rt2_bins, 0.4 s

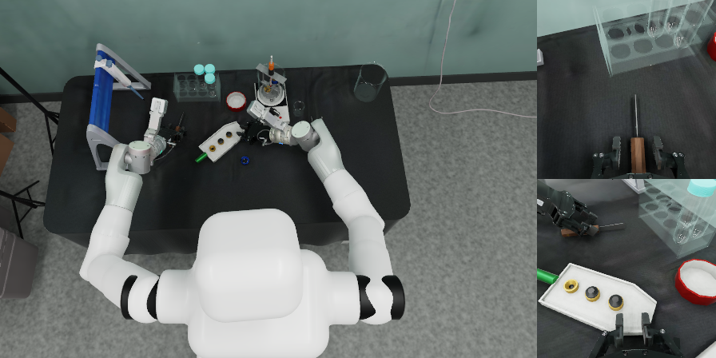R 567 72 40, 34 80 -50, 92 -39 0, 21. L 580 306 26, 72 -19 -67, -26 -97 0, 39. Camera -42 -16 1229, 34 0 -94, 0 -100 0

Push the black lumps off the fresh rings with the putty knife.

0 128 129 119 128 128 128 182 129 128 123 129 128 128 255
